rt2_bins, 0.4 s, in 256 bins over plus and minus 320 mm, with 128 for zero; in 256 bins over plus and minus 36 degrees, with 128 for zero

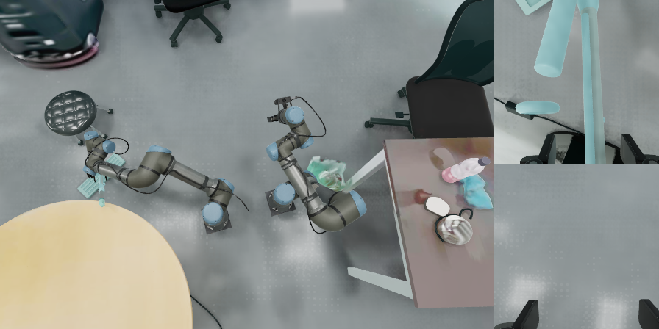R 377 -276 612, 48 -2 -87, -3 -100 1, 87. L 431 865 244, -62 24 -75, 6 -93 -35, 60. Camera -284 89 1960, 31 -9 -95, -27 -96 0

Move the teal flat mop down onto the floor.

0 128 128 128 128 128 128 2 128 128 128 128 128 128 249
